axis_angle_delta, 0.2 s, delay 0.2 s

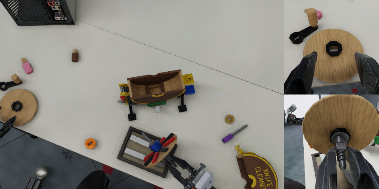R 213 -74 104, 34 94 3, 94 -34 -8, 12. L 168 410 51, 88 -11 -47, -12 -99 1, 51. Camera 105 -38 942, 28 11 -95, 37 -93 0

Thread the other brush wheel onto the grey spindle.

right position: 0.0 0.0 0.0; rotation: 0.08 0.26 0.96 0.1; gripper: 0.0
left position: -0.7 0.5 -0.5; rotation: 0.32 0.87 0.37 1.8; gripper: 5.2
